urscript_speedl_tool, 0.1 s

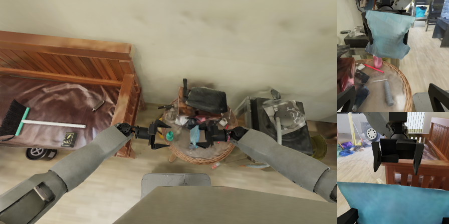R 118 780 183, -100 9 -1, -1 0 100, 66. L 2 795 185, 98 19 -8, -9 0 -100, 89. Base. Head 0 68. Camera 1115, 0 93 37, 100 0 0

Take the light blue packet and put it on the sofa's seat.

speedl(in_tool([0.034, -0.006, 0.137, -0.01, 0.18, -0.01]), a=5) # right
rq_move(105) # right
speedl(in_tool([0.059, 0.012, -0.082, -0.07, 0.26, -0.01]), a=5) # left
rq_move(2) # left
set_base([0.000, 0.000, 0.00])
set_head([0.00, 0.00])
